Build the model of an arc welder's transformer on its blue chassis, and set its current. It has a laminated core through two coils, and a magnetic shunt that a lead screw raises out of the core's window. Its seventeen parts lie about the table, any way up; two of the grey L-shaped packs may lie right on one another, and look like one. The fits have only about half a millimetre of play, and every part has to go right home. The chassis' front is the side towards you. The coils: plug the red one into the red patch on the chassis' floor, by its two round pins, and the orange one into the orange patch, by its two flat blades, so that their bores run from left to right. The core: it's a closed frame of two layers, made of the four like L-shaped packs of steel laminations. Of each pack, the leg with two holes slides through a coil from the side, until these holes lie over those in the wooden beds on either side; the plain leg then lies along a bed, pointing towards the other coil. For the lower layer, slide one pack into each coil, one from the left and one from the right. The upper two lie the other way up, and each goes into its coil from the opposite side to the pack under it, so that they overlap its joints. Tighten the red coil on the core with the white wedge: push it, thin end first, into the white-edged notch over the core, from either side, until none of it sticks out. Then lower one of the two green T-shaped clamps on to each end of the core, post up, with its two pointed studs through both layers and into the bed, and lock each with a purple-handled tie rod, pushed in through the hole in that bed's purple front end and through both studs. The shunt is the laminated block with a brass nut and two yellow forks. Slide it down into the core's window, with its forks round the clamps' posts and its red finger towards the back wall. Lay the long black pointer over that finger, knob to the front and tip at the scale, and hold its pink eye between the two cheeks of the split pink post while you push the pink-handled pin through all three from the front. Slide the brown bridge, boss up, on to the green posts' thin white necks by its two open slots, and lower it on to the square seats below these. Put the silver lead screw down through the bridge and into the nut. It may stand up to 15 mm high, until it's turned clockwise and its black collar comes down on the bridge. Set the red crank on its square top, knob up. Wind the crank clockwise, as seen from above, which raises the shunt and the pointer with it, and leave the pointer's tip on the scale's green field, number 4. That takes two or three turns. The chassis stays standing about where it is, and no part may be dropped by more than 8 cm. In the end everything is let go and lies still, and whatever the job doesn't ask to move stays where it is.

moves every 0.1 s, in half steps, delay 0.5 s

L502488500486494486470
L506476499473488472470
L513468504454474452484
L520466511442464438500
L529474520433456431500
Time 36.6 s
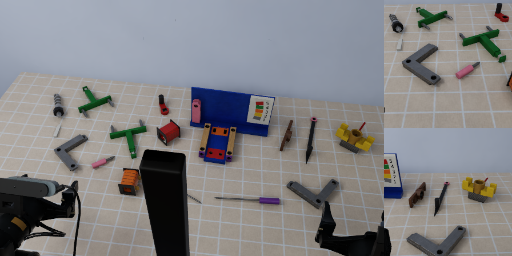C548 R578649336515521597599499485100 L430657356511538592599503487100

L536480525429452432500
L541492530428444436500
L542498536426442440500
L547510543425438445500
L554516546423440449500
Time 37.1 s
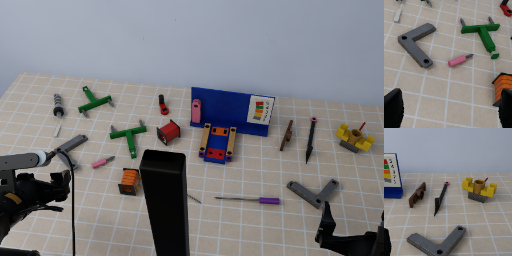C548 R578649336515521597599499485100 L432652356510558581597477504070

L558530550422436451500
L560540551422434455500
L564558551421432461500
L568574548420434466500
L559584531438448475500
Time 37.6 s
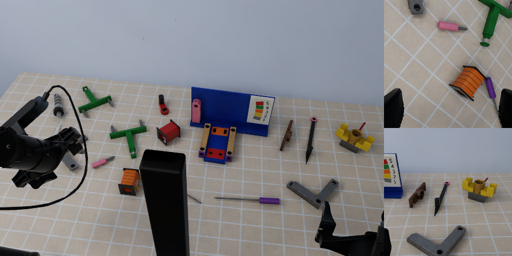C548 R578649336515521597599499485100 L440651364516586548571456556070

L551590515455462483500
L539578502474480492500
L533566501489490496500
L522542501495494497500
L512522498
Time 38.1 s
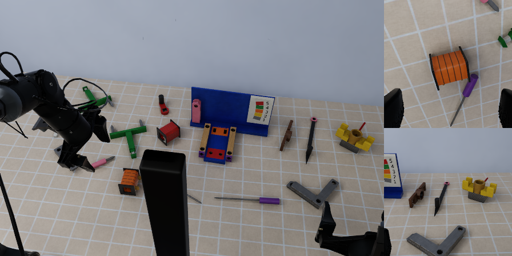C548 R578649336515521597599499485100 L451662375528596507526486595070

L508510499
L506506497
L506506497
L506506497
L506506497
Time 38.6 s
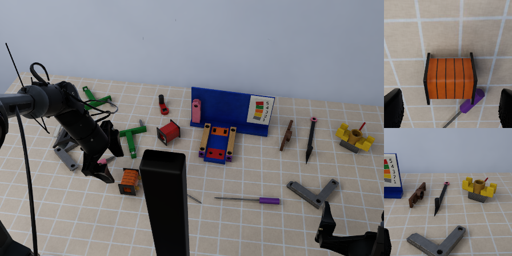C548 R578649336515521597599499485100 L457675376533594496514500599070

L504504497
hold
hold
hold
L506518499
L512536498
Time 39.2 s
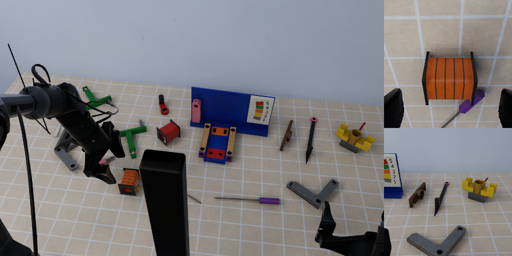C548 R578649336515521597599499485100 L458676376534594496513500599070

L516548498
L518550499
L516542502
L512534502
L510528502
L510526500
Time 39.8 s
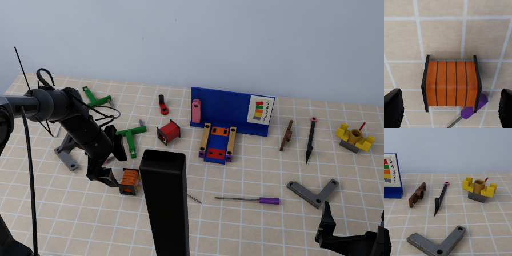C548 R578649336515521597599499485100 L459680375534594495513501599070

L506518501
L504508499
hold
hold
hold
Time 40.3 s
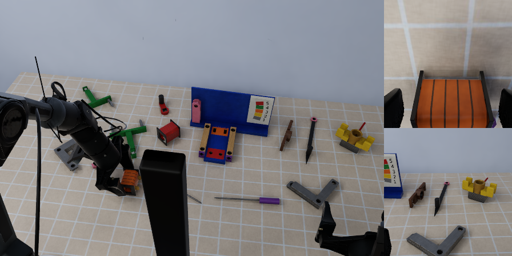C548 R578649336515521597599499485100 L462688375534594495513501599070

L500500500500500502466
L500500500500500502466
L498500500500500500481
L498500500500500500487
L498500500500500500487
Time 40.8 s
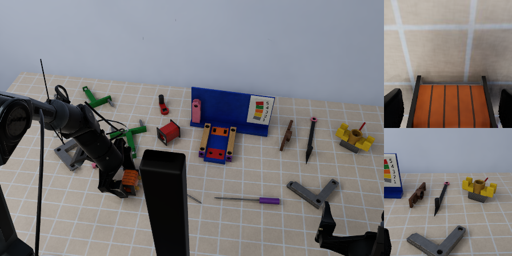C548 R578649336515521597599499485100 L463690375534594495513500599070

L498500500500500500487
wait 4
L500474500
L500448500
L523422505517514495490
L548402511537528490490
L586406544561546487490
L612414574579558486490
L629420604594560490490
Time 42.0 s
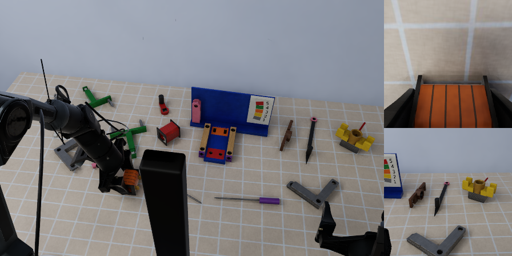C548 R578649336515521597599499485100 L463689375533594495513500599050

L633418617600558493490
L633420617604554502490
L631426614605550512490
L623432607607542526490
L614434600604536531490
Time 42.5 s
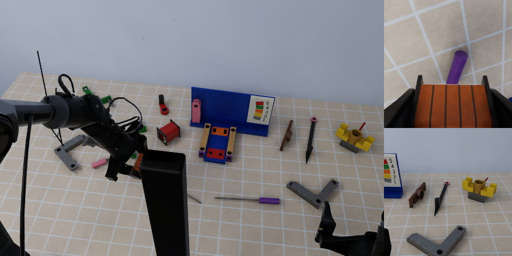C548 R578649336515521597599499485100 L475675380539591514538470587050

L578446571574520523490
L568454562572514538490
L570462562578508549490
L568480560584506570490
L560494551581500581490
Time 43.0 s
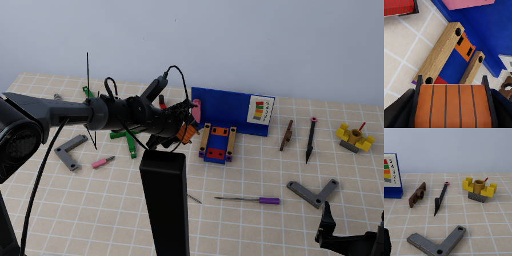C548 R578649336515521597599499485100 L502665401547571553568433529050

L542518550567496579490
L530536550556492572490
L515538544536492547490
L506530538522494523490
L502504526513496504490
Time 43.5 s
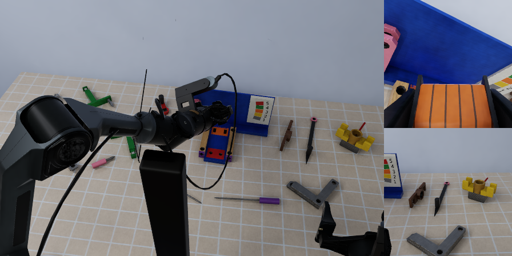C548 R578649336515521597599499485100 L518664413536550579589457487050

L505480517510496498490
L506466515509498495490
L504462514509498495490
L502466512507498495490
L504468512507498495490
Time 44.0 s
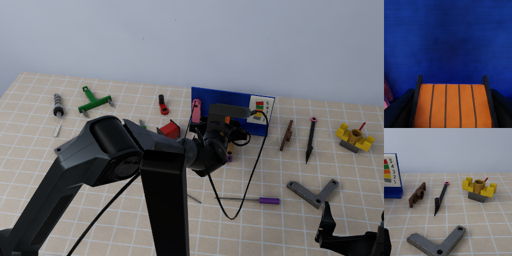C548 R578649336515521597599499485100 L522678420517539590598501481050

L504470512507498495490
L503476508506498497490
L501484504
L500490502
L500494500
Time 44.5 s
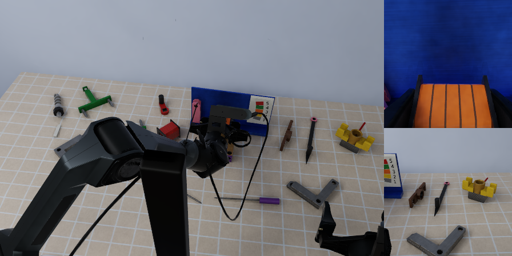C548 R578649336515521597599499485100 L522678421517538591598501481050

hold
hold
hold
hold
hold
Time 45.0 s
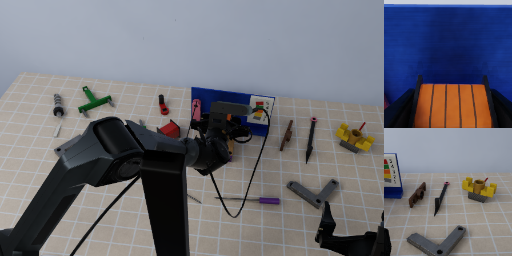C548 R578649336515521597599499485100 L523675422517535592598500482050

L496510501
L494520503500498500490
L494528503
L496538501
L498536500
L500528498
L500520498
L500516498
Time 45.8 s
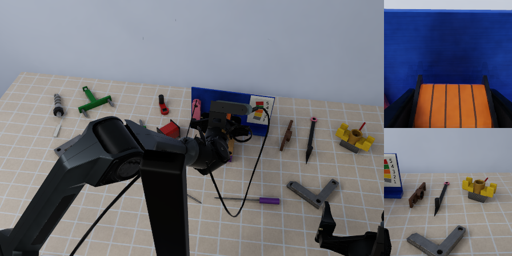C548 R578649336515521597599499485100 L523674422517535592598500482050

L500518498
L500516498
L500514498
L500510498
L500506500
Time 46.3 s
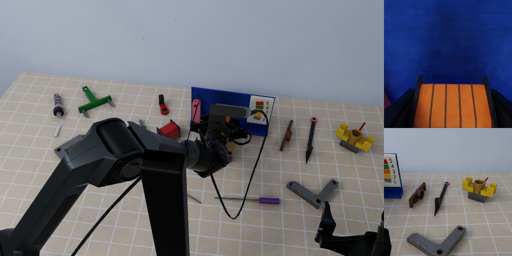C548 R578649336515521597599499485100 L522677423516535592599500483050

hold
hold
hold
hold
L500504500
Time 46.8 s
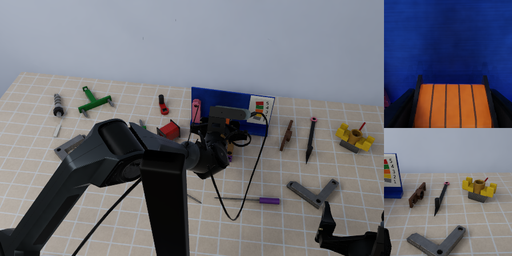C548 R578649336515521597599499485100 L522679423516535592598500483050

L498510500
L498514500
L498514500502500498490
L498510500
L496506501
L496504499
L496504499
L496504499
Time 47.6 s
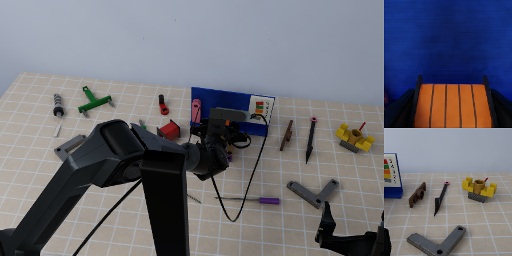C548 R578649336515521597599499485100 L522680422517535592598500482050

L496504499
L496504499
hold
hold
hold
hold
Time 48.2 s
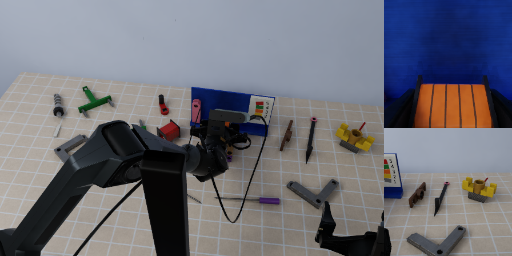C548 R578649336515521597599499485100 L522681423517534593598500482050

L500506500
L500512500
L500518500
L500520500
L502516500
L502516500
L502516500
L502516500
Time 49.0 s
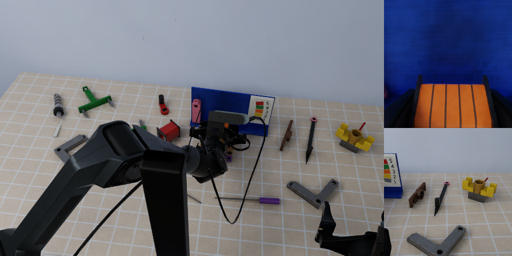C548 R578649336515521597599499485100 L522682422516534593598500483050

L502516500
L502516500
L502516500
L502516500
L499516496
L497516494
L497524492
L497532490
L497524490
L497524490
L497524492494502503490
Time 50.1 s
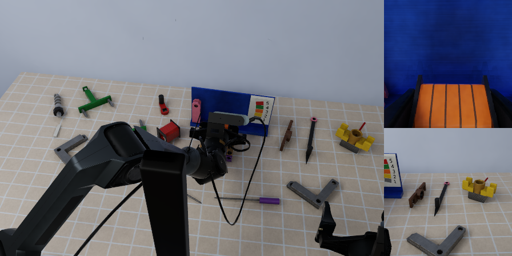C548 R578649336515521597599499485100 L522682422516532593599500483050

L497524492494502503490
L497526492492502503490
L497524492492500501490
L497522492492500501490
L497522492494500501490
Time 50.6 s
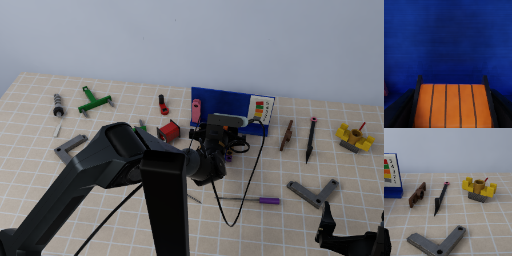C548 R578649336515521597599499485100 L522683422517531594598499483050

L499520492494500503490
L497520494494500501490
L497518494
R500500500500500500470 L498510498498500500514
R500500500500500500470 L502500500500500500514
R500500500500500500484 L502496502502500500510
L501490504
R490470514496494499500 L496474484
R480438527493486497500 L493458467
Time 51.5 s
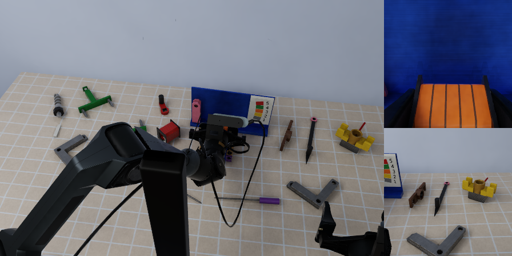C548 R578649336515521597599499485093 L522683422517531593598500482051

R459402563493476495500 L485428466501500496500
R443384592493468493500 L487396470503502491500
R425398619495464493500 L475352498504510483500
R413418631495462493500 L461318522504516475500
R401450632495462493500 L436308534504518473500
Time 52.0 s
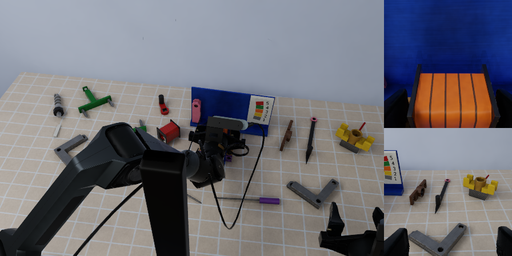C548 R577648337513525596599498487071 L521685420518533593598501481063

R393470632495464493500 L422310532502520475500
R386494627495464495500 L405330512502520484500
R379508622495464497500 L392346498500520490500
R373528610494464499500 L377370478499518496500
R368544601494464499500 L367386466498514502500
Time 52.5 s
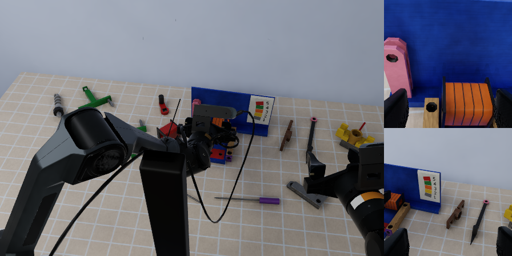C548 R564631357491533594599496511071 L514669416524539589597492477063

R366556587494464499500 L363412450497508509500
R366566579494466501500 L360428442496504515500
R369578567494468503500 L360450432495498519500
R369588558494468503500 L360462428493494521500
R373596546496470503500 L361478422494488525500
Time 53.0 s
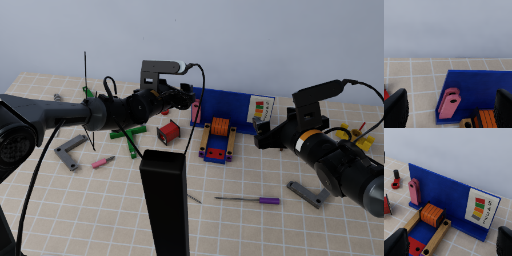C548 R540635382471542586594495535071 L491645416538544581593480468063

R378602539496472503500 L362486420492484526500
R396596534498478502500 L375494424493482523500
R412586534500484502500 L388496430493482523500
R435560536502490502500 L417496448499484518500
R449540540504496501500 L438494463502488516500
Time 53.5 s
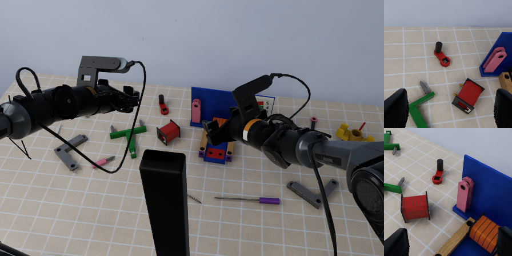C548 R514653397453549573584498555071 L461641401531559575595485472063

R470514531506498501500 L463482485508494511500
R482500517506498501500 L482470499511498506500
R491492507 L493462509515500504500
R493492505 L496462513517502504500
R492492503 L496462513517502504500
